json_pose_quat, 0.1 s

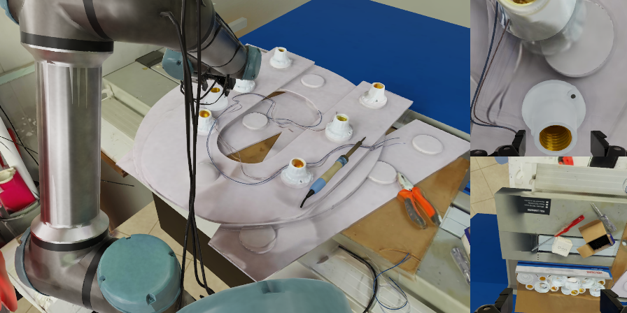R 376 -332 476, 50 -1 -87, -2 100 -3, 88. L 574 651 126, 32 10 -94, -30 96 0, 68. Camera -121 -10 768, 55 46 -70, 64 -77 0
{"right": {"position": [0.376, -0.332, 0.476], "rotation": [0.259, -0.014, 0.966, -0.011], "gripper": 0.088}, "left": {"position": [0.574, 0.651, 0.126], "rotation": [0.168, -0.147, 0.974, 0.028], "gripper": 0.068}}

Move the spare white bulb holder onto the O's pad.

{"left": {"position": [0.570, 0.648, 0.128], "rotation": [0.169, -0.148, 0.974, 0.028]}}
